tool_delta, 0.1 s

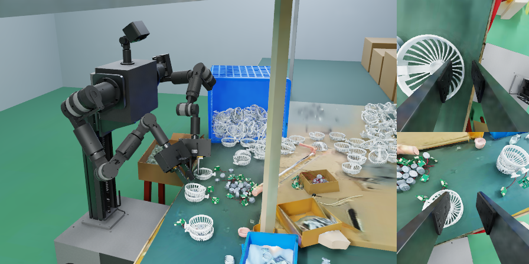R -42 738 1441, 55 76 -35, -53 0 -85, 37. L -19 820 1687, -2 94 -34, -100 0 5, 26. Camera 856, 0 34 94, 100 0 0

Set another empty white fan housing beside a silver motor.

R500500500500500500501 L504500489500500501501
